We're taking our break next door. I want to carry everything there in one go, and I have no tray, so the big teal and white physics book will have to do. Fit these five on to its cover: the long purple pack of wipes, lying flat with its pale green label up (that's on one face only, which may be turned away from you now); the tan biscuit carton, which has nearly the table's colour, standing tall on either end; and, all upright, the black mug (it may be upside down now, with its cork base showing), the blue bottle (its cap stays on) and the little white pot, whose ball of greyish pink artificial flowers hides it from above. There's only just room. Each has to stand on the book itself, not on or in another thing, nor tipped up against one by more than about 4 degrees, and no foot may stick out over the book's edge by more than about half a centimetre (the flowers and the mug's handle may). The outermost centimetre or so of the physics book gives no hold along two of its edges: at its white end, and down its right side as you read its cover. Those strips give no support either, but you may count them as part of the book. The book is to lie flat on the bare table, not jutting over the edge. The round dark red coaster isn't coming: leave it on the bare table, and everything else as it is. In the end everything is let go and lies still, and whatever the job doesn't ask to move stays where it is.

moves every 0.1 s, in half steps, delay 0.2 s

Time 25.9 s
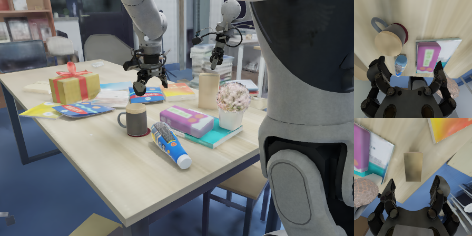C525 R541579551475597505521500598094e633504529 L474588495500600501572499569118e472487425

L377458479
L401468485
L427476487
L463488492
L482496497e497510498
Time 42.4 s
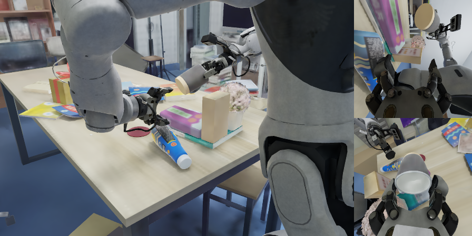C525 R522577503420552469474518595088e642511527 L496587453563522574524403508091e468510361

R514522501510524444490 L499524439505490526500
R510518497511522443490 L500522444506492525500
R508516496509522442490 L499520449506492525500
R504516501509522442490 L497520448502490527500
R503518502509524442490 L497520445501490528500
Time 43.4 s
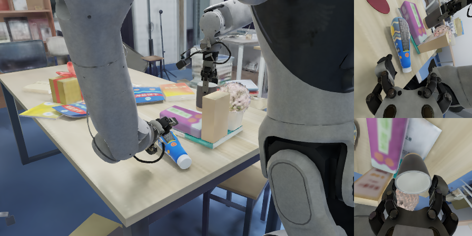C525 R530592504498600500531500595088e606503524 L491598426525543587576436510090e473496346

R507514498 L504520425478474556500
L508512443474474553500
L511512453471474548500
L512506474481480531500
L517504488489490514500
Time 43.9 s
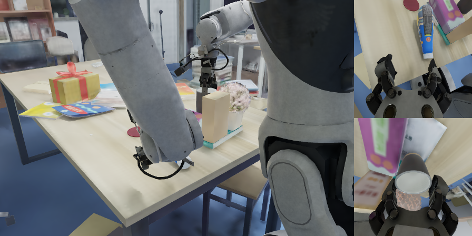C525 R530596504500600500531500595088e603505523 L488603409476561576592489538090e475492344

L508502493495496506500
L505500496
L504502495498500499495
L501502496
L502500497
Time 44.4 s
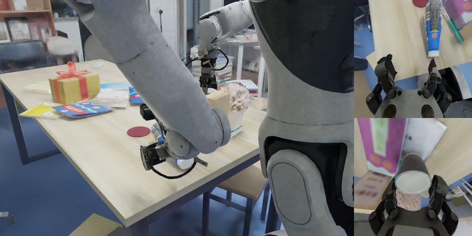C525 R530596504500600500531500595088e602505523 L490604408469562572590496543088e475495344

hold
hold
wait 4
R503506500502500501490
R506512499506500502490
R504518498
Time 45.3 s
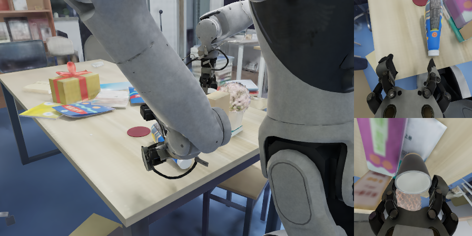C525 R530596504500600501531499595088e602506523 L490604408469563571590496543085e475495344

R502518497
R501514498
R498510499
R498506499499500502517
R498502499499500502517
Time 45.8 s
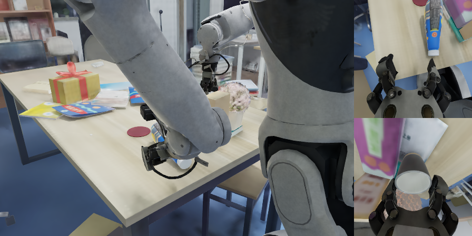C525 R531600504499600503531497595088e602507523 L490604408469563571590496543085e475495344

R500500500500500500515
hold
hold
hold
R501486498 L510498513
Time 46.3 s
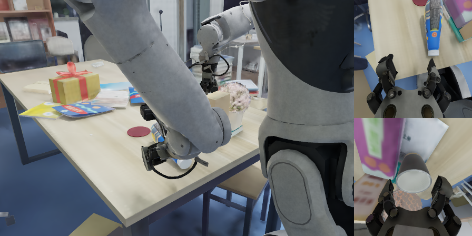C525 R531600504499600503532497595103e603506523 L490604408469563571590496543085e474497345

R501470498 L519494527
R506436505 L549492558
R512414511 L568492582
R535408527 L570500583505500496500
R561414536 L555508567
R585424547500500503500 L526514545
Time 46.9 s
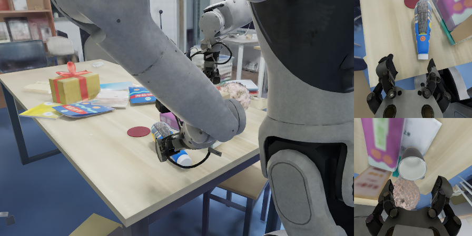C525 R535585505499600503531498595103e610499525 L502603420468563571590497543085e474504347

R592432550 L505516534
R602442550 L492512517
R605448550 L496504509
R610456546 L496500505
R612460545 L498500506
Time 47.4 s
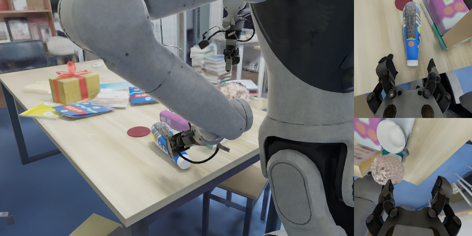C525 R558570516499600502530498595103e635490528 L505606426469563572590496543085e474513350

R614468539e628486464 L498500506
R615474537e626494453
R594482529
R570488521
R536494509
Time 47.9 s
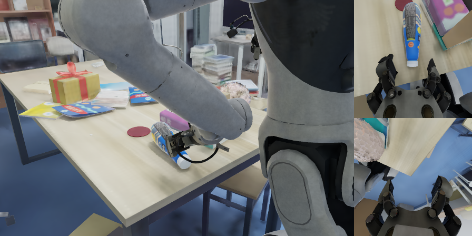C525 R585562525499600503530498595103e661487522 L505606426469562572590496543085e474513350

R510498503 Le506500492
Le506500492
L501500496
hold
hold
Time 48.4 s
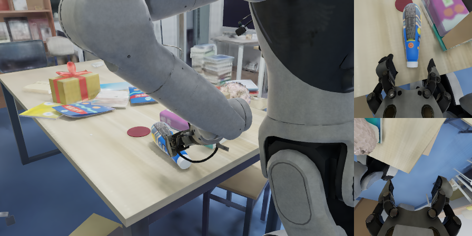C525 R590562526498600503531498595103e669489518 L505606427469562572590496543085e475513349

hold
hold
hold
hold
L496508509
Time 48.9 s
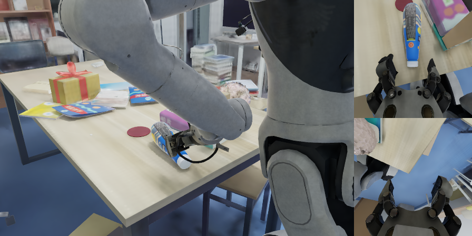C525 R590562526498600503531498595103e669489518 L505606427469562572590496543085e475513349

L491516518
L487524530
L485528539
L483530542
L483530542
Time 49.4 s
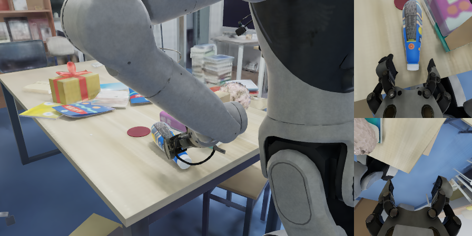C525 R590562526498600503531498595103e669489518 L502611432469563571590496543085e475517352

L483528539
L484526538
L486522532
L489518527
L493512520500498500460
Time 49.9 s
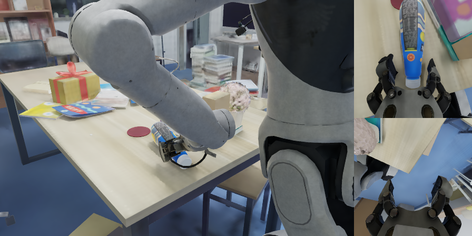C525 R590562526498600503531498595103e669489518 L499618439469563572590496543085e475522355

L496508515500498500460e508512499
L498504509500500500460e506508495
L500502503500500500460
L502502501500500500460
L502502501500500500460
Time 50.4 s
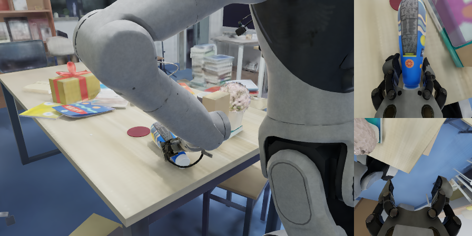C525 R590562526498600503531498595103e669489518 L497619442468562571590496543057e476525356

L502492501
L500484500
L492454514
L481428531501500498490
L476410567514494475490
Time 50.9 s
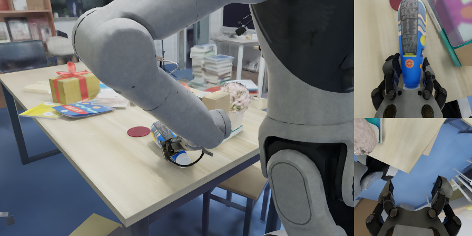C525 R590562526498600503531498595103e669489518 L497616442469564570590497543057e475522356

L474406591522486454490
L470412598526480447490
L478422594527478445490
L485430592525474444490
L491436588522472444490
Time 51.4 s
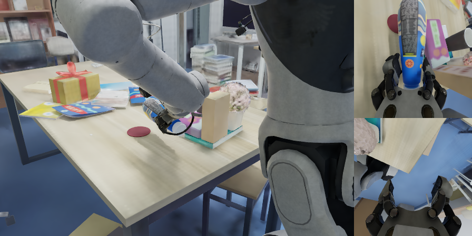C525 R590562526498600503531498595103e669489518 L493595463486561578570450551057e472514356

L499440590521470446490e506536515
L505446586518468446490e510550520
L514452581516464442490
L515458577515462444490
L523462573511462446490
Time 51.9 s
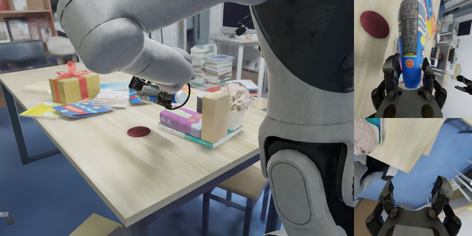C525 R590562526498600503531498595103e669489518 L493582484490554584518418555057e473522361

L523466568510462444490
L526468565510462444490
L524472561507458445490
L529474557504458445490e556582555
L530476556504460445490e565580560
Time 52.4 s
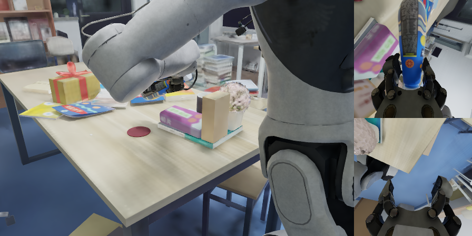C525 R590562526498600503531498595103e669489518 L497576498486554583463419546057e480537371

L530480553504458445490
L527482551501458446490
L531484549500458444490
L528486546501458446490
L530486546501460446490
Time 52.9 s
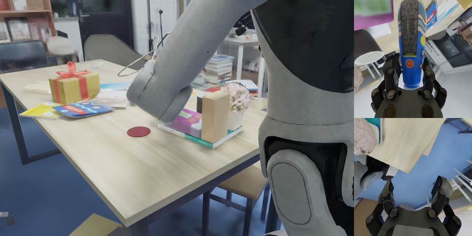C525 R590562526498600503531498595103e669489518 L504573510482561577416450521057e495553387

L529490545498458446490
L527494543499462449490
L530500540498466453490
L524526531497478470490
L523546525500492487490
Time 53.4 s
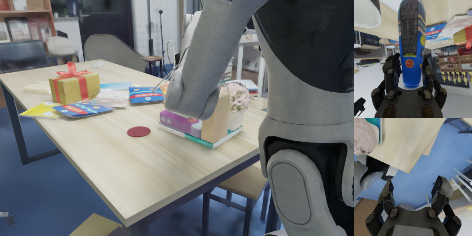C525 R590562526498600503531498595103e669489518 L510573520486570570401493486057e511559401

L514556511
L512554501
L506530499
L504510498
Le510502500
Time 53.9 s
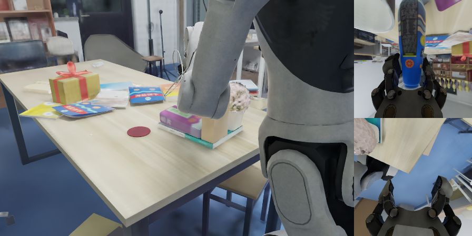C525 R590562526498600503531498595103e669489518 L513584523487571569402499482057e517560403

Le510502500
L504498501
hold
hold
hold
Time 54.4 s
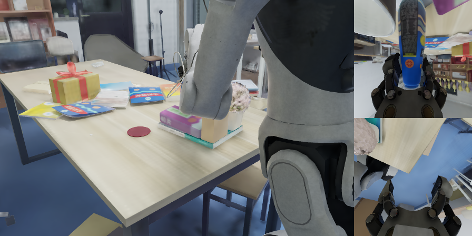C525 R590562526498600503531498595103e669489518 L513583523487571569402499483057e518561403

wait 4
L502506491500500497490
L505512484
L502518487
L499520494
L498516499
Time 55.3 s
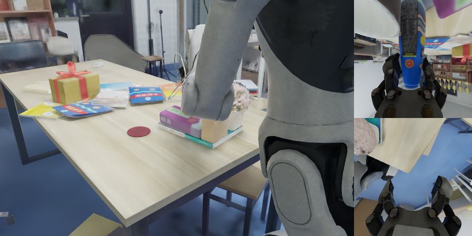C525 R590562526498600503531498595103e669489518 L514585521488571569401500483057e519561401

L500516497
L500510497498500499517
L500508497498500499517
L498506499499500502515
L498506499
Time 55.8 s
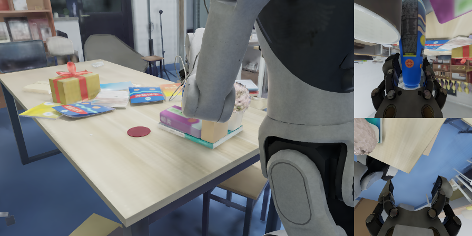C525 R590562526498600503531498595103e669489518 L515587521488571570402501483069e519561400

L498506499
L498504499
hold
hold
hold
